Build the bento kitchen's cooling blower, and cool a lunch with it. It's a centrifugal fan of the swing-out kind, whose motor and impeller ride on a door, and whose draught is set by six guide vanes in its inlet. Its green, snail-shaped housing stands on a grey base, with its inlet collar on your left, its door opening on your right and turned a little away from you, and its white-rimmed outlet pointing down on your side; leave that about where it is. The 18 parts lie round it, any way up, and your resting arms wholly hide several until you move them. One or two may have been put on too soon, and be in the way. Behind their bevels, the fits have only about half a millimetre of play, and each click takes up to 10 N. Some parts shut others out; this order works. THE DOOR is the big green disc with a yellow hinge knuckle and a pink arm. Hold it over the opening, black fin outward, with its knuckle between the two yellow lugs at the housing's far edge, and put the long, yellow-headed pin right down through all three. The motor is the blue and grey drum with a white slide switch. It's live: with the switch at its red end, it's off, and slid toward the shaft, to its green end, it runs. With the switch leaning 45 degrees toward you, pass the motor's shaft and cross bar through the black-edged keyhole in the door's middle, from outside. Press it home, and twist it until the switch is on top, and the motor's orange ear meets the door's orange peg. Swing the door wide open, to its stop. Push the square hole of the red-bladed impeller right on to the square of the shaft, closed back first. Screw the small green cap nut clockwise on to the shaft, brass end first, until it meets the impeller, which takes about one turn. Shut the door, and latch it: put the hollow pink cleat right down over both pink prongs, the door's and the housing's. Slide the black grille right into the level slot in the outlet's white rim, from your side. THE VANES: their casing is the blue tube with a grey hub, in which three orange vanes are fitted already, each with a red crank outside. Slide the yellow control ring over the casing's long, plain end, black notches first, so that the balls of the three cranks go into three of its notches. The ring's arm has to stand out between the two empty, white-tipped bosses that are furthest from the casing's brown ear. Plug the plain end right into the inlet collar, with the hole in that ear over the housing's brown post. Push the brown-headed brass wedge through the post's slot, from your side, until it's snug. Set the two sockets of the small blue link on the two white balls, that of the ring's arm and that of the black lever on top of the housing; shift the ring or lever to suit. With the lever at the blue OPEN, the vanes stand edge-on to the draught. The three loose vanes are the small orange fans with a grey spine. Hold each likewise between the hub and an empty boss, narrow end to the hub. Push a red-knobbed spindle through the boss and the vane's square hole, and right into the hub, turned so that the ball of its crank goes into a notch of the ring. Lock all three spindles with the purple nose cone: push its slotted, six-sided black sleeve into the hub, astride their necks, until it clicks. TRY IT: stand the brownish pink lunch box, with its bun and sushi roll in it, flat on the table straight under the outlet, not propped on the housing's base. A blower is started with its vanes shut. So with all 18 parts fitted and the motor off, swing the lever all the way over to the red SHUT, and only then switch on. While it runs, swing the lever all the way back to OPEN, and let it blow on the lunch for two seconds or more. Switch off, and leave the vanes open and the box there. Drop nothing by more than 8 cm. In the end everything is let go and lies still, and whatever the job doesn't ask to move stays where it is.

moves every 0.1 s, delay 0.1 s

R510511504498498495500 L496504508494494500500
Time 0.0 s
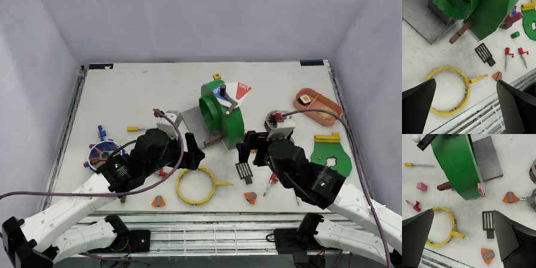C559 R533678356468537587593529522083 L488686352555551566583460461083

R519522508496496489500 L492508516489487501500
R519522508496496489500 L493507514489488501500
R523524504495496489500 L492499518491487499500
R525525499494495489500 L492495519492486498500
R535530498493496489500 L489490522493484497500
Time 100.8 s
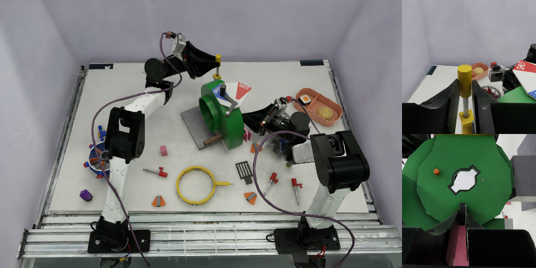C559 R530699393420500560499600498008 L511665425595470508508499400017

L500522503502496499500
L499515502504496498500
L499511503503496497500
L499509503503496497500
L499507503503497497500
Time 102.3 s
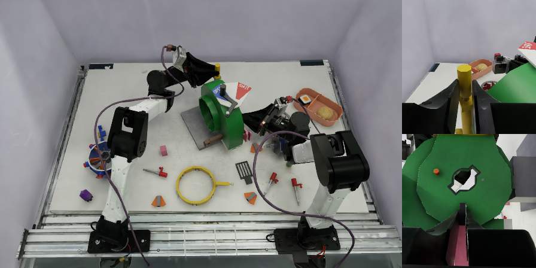C559 R530699393420500560500600499008 L510675424594467509511502401017

L500523504497499502500
L500516504
L500513504
L500513504
L500513504
L500513503
L500513503
R498500500500502501493 L500503502499500500516
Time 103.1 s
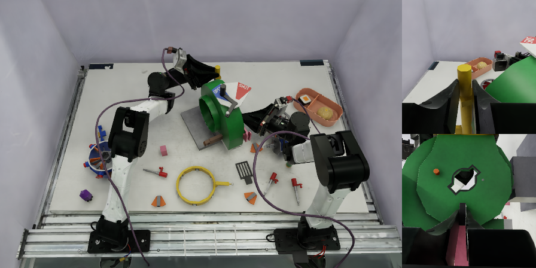C559 R530699393420500561500600499008 L510677424594468510510501401017

R496499501500504501493 L500493500499501500516
R496499500500503501520 L500493499499501500513
R497500499500503500520 L503492495
R498499499500502500518 L495488493
R499502499 L487484492500503500500
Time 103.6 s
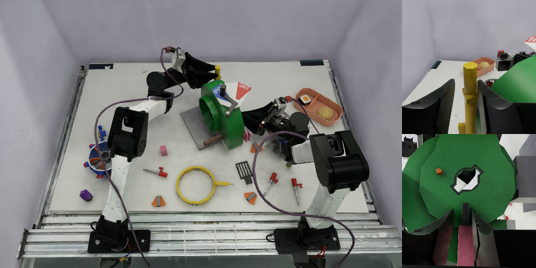C559 R529698392420499560498600500026 L509677426594468512512500401031

R500503499 L487484491501503500500
R505504494 L485481490501503500500
R510505491499502499500 L483474491504502499500
R512506488 L482470491505501498500
R511506490 L484469492506500498500
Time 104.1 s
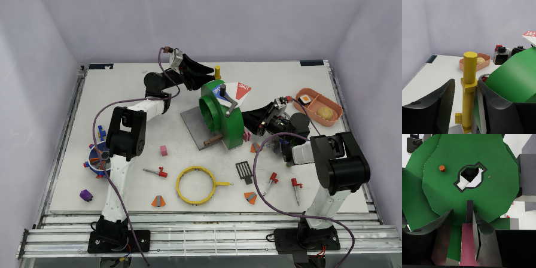C559 R529697391420498560498600501027 L506680425595471511510495401031

R511506492 L487467492506499497500
R510506492 L492462492508499496500
R510507491 L494459491509499496500
R511507491497502499500 L494457492510499495500
R511507491497502499500 L495456492510499495500
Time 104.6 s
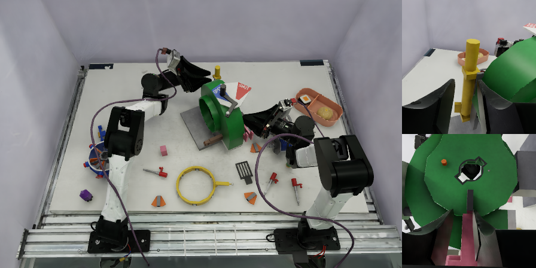C559 R532697389421498561498600501027 L504683425596473511509491401031

R510507492497502499500 L495458492510499495500
R508508494497502499500 L495462494509499496500
R505510496496502499500 L496471496507499497500
R503510497496502499500 L497486501504498498500
R503510497496502499500 L499498504
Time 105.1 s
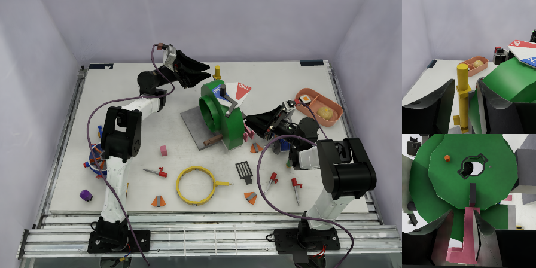C559 R535696388421497561498600502027 L503672422595469508508500400031

R503509497496502499500 L500504505
R503510497496502499500 L501504505
R503509498497502499500 L501504504
R502507500 L501505504
R502506501 L501506503
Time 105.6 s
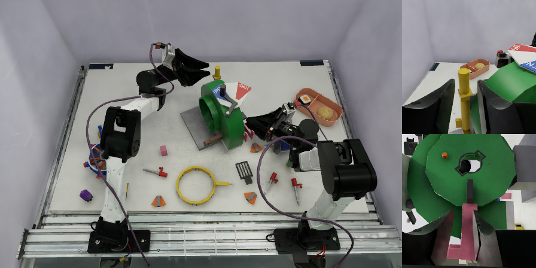C559 R535697386421498561498600500027 L502671422594468509510501400031

R501504502 L501507503
R501503502 L501507502
R500502501 L501506502
R500501501 L501506501
L501506501
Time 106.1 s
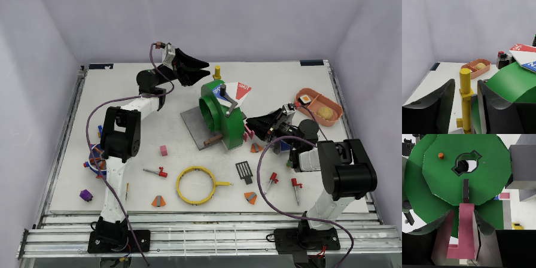C559 R535698386421500562499600499027 L503671423594468509510501401031

L501505501
L501504501
L501503500
hold
hold
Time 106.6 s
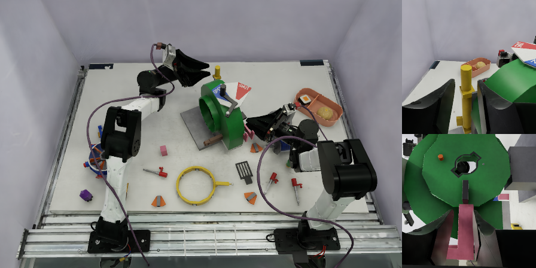C559 R535699387422500562499600499027 L503673423594468510510500401031

hold
R505507513494503499500
R510513525488506498500
R512515530487507497500
R517506539488509497500
R520501542488510497500
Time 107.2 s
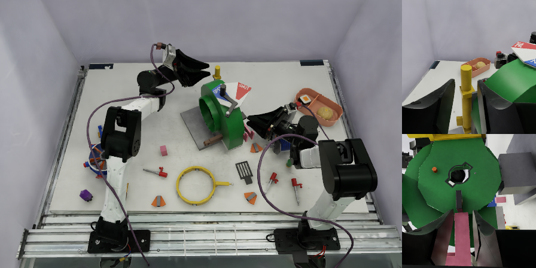C559 R537701391425507566501600491027 L503673423594468510510500401031

R522498546487511497500
R517499535490508497500
R517496532489508498500
R519494532489508498500
R522487536489509498500
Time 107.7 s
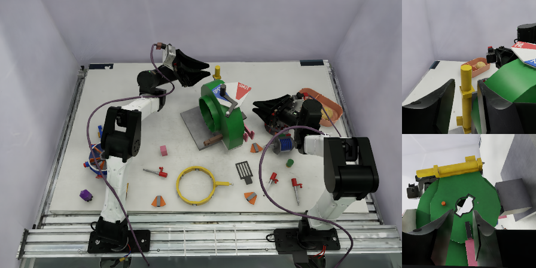C559 R544699404433517572502598479027 L503673423594468510510500401031

R525479540488511497510
R526479539484512497510
R524483533480511497512
R523488527477510497506
R518500516473509497511
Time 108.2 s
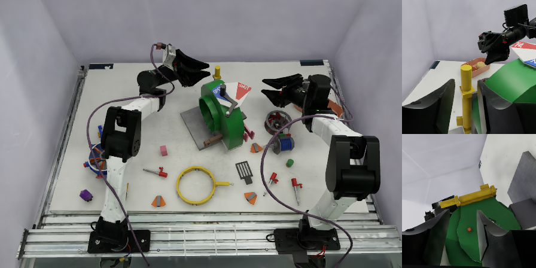C559 R552688419444528578502595468039 L503673423594468510510500401031

R514511509469507497508
R508524501467505497511
R505530495466504497506
R502536488466502496510
R500536483467500495506
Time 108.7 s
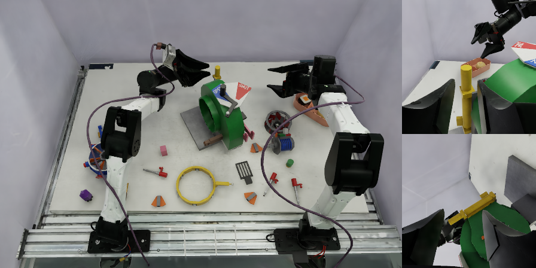C559 R557687423453552571502581442054 L503673423594468510510500401031

R497537477468498495509
R496538473468497495505
R497539468468495495509
R497538465468494494506
R500536460469492494510
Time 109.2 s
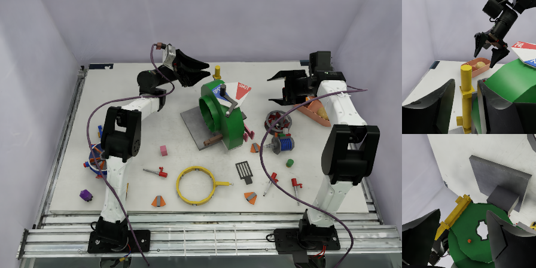C559 R559698416457576549508557418066 L503673423594468510510500401031

R502534456469491494506
R507530452469490495511
R510527450469489495508
R508519460476492497506
R515514460478492498500
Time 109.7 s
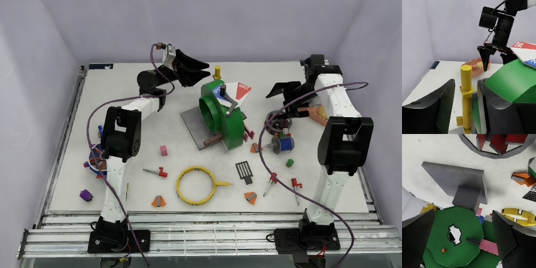C559 R560709404461590518521528406080 L503673423594468510510500401031

R522511459479492498500
R523508463481492499500
R525509467483493499500
R523507471485494500500
R522505475488495501500
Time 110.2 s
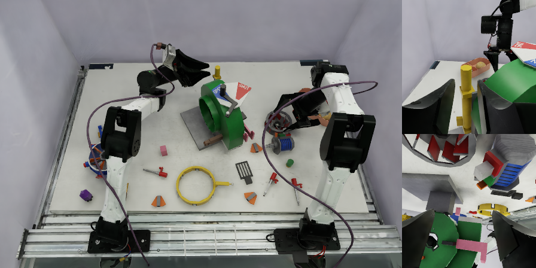C559 R569713393464593499529510405080 L503673423594468510510500401031

R519504479489496501500
R516503482490497502500
R508502486491498502500
R504504489493499502500
R502506492493500502500
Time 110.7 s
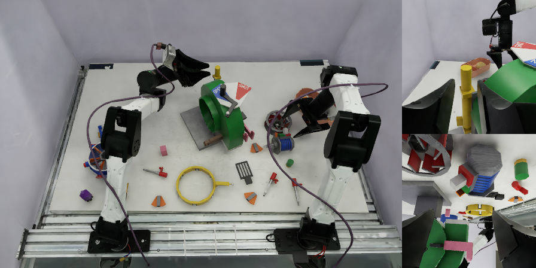C559 R576714388465593492533504406080 L503673423594468510510500401031

R502508492494501502500
R502511493493502502500
R502513492493502503500
R502514493494502502500
R501513494494502502500
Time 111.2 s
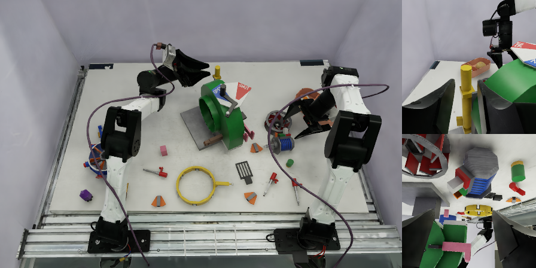C559 R577715387465593491533504406080 L503673423594468510510500401031

R500511495494502502500
R500508496494502502500
R499507495494502502500
R499507495494502502500
R499507495494502502500
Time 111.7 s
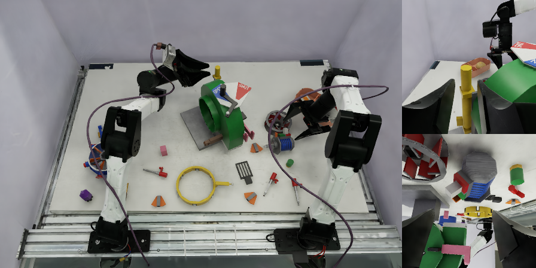C559 R577717387465593491533503406080 L503673423594468510510500401031

R499506495494502502500
R499503495495501502500
R498499495497501502500
R498496496
R498496498
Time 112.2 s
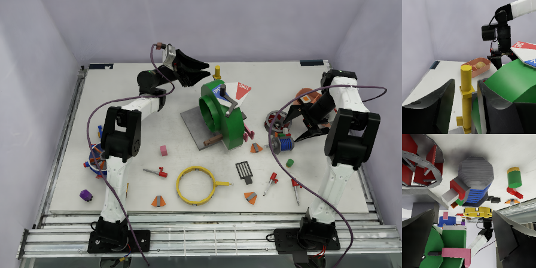C559 R578720386464592487532500405080 L503673423594468510510500401031

R498496499
R498497500
R499497501
R499498501
R500498501
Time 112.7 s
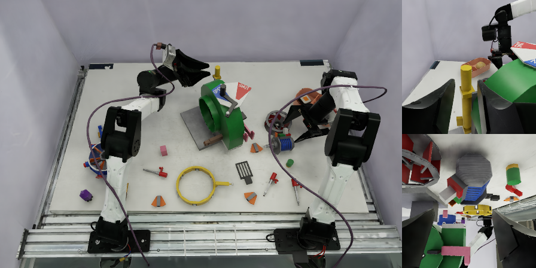C559 R577719385463592486532499405080 L503673423594468510510500401031

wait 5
R501506502
R501514504502501500500
R500519502
R500524500
R501517498501500500500
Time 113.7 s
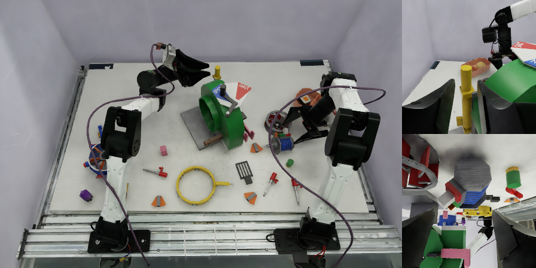C559 R577722385462591486531498405080 L503673423594468510510500401031

R503510496
R504502494
R505498491
R505493489
R505491489502498499500
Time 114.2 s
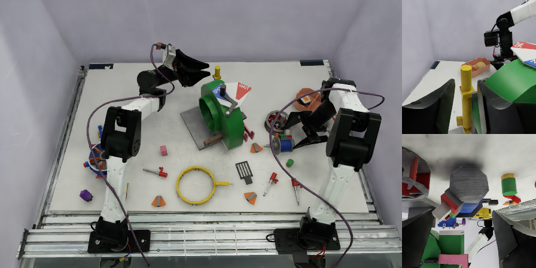C559 R578725382461591485529497404081 L503673423594468510510500401031

R504492488502498499500
R504493486502497499500
R504494483501497499500
R505494483501497499500
R505495483501496499500
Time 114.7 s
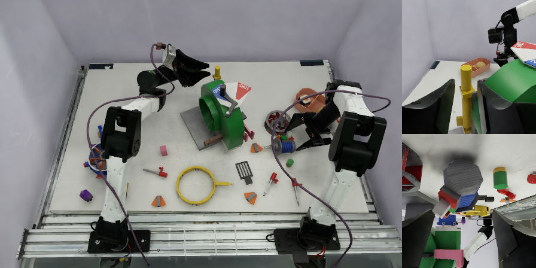C559 R579722378461591487528499404081 L503673423594468510510500401031

R505497483501496498500
R505498483501496498500
R505499484501496498500
R505499487501496498500
R505500488501497498500
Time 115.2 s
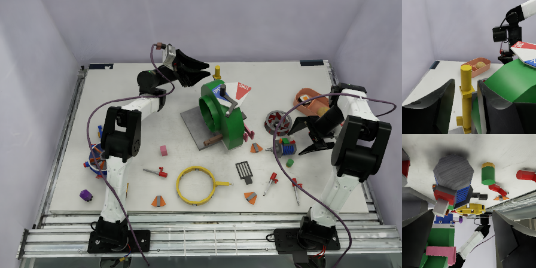C559 R580720373460591487528499404081 L503673423594468510510500401031

R505501488500497498500
R505501487500497498500
R505501491501497498500
R504501493501497498500
R503501495501496498500
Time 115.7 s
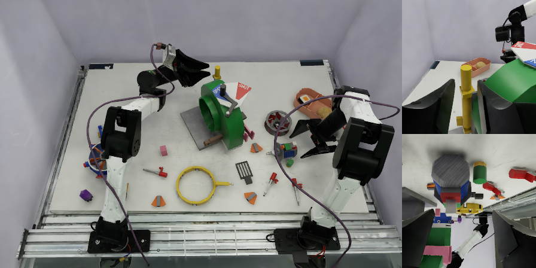C559 R581720370460591487528498404081 L503673423594468510510500401031

R502502496501496498500
R502502496501496498500
R502502496501497498500
R502502497501497498500
R502501499
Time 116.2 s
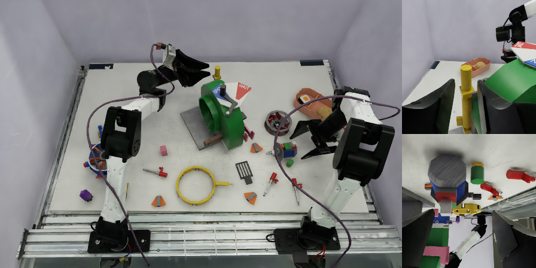C559 R581720369461591486530498404081 L503673423594468510510500401031

hold
hold
R500501502
hold
hold
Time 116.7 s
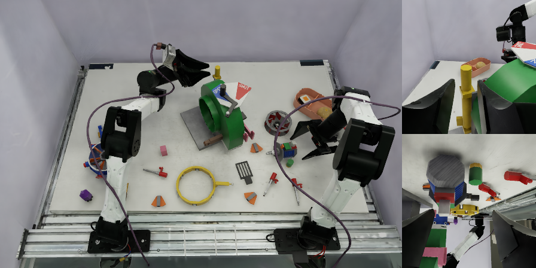C559 R581720369462592487531499405081 L503673423594468510510500401031

hold
hold
hold
R501507506500503500481
R504514512501505500481
R506520516501507500486
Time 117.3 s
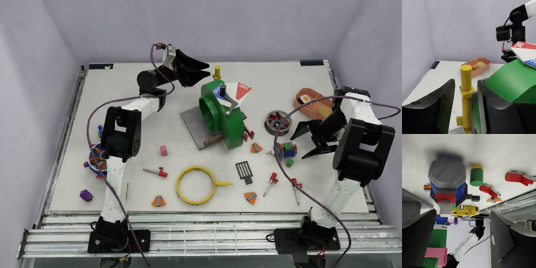C559 R582720370463592488531500405069 L503673423594468510510500401031

R507525516499509500500
R505523512497508501500
R505523510496508501500
R504520509497508501500
R505520509497508501500
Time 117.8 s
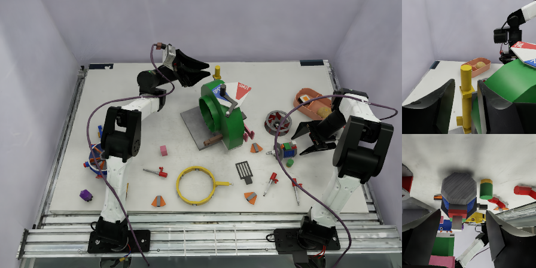C559 R583725374464593492527502404062 L503673423594468510510500401031

R504517507497507502500
R501516504497505502500
R498515501497504502500
R496514499497504502500
R494513498496503502500
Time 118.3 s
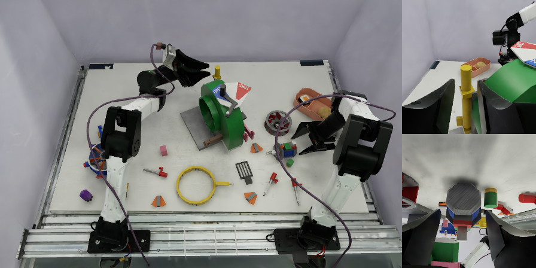C559 R584729376464593493523502403062 L503673423594468510510500401031

R493513499496503503500
R492511499497502502500
R493510499497502503500
R494509499497502503500
R495507501497502502500
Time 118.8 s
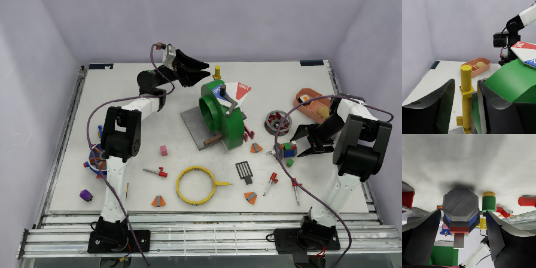C559 R583731375464593492522501403062 L503673423594468510510500401031

R496506501497503502500
R496506501497503502500
R496506501497502502500
R496506500497502503500
R497505500498501502500
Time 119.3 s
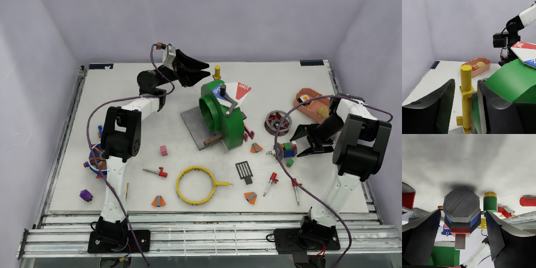C559 R583732375463593492521500402062 L503673423594468510510500401031

R498502501
hold
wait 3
R499501501
R498503501
R496504501
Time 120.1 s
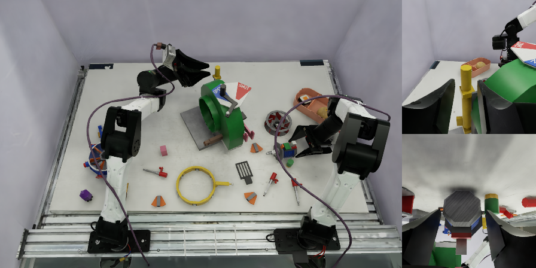C559 R582733375462592491520499402062 L503673423594468510510500401031

R495505500
R495506499500501501500
R495506499
R496506499
R495505499
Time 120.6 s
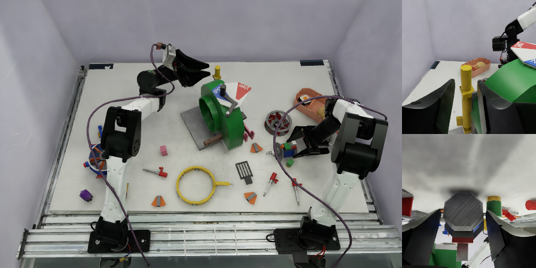C559 R580734375461592491520499402062 L503673423594468510510500401031

R496504499
R498503499
hold
hold
hold
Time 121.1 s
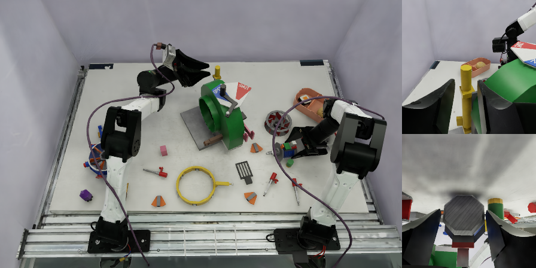C559 R579735375461592492520499402062 L503673423594468510510500401031

hold
hold
hold
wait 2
R500499500500500500460
R500499500500500500460
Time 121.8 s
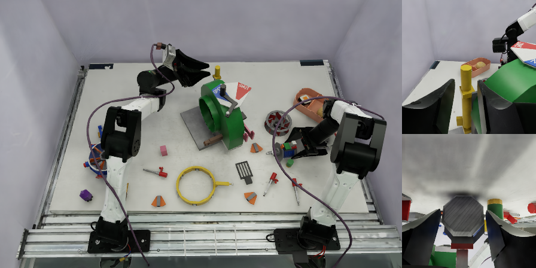C559 R579736375461592491520499402057 L503673423594468510510500401031

R500499500500500500460
R500499500500500500460
R500499500500500500460
R500499499
R499499498499500500490
R499490497
R498482497498500501490
R500475500499500500490
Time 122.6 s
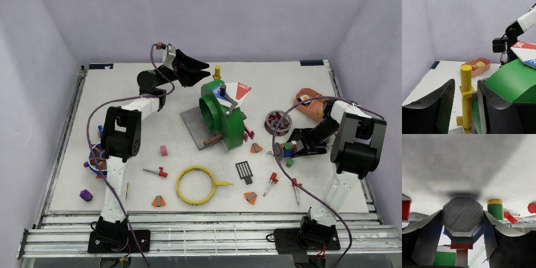C559 R579736375461592491520499402052 L503673423594468510510500401031

R500468504500500500490
R501470506
R501476504
R500481500
R500484499
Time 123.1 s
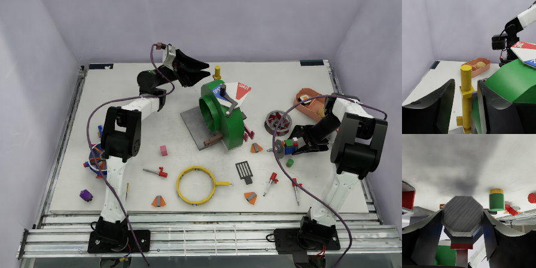C559 R579732376461591490520498402052 L503673423594468510510500401031

R500484501
R500485501
R500486502
R500490501
R500495500
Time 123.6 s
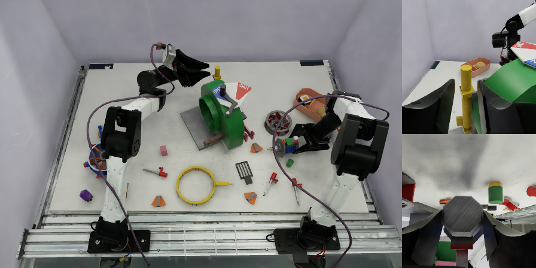C559 R579728376461592491520499402052 L503673423594468510510500401031

hold
R500502500
R500502501
R500502501
R500502501
R501502501
R501502501
R500502501
R500502501
R500502501
R501502501
R500502501
R500502501
R500502501
R500502501
R501502501
R496497514507499500490
R492491528513498500490
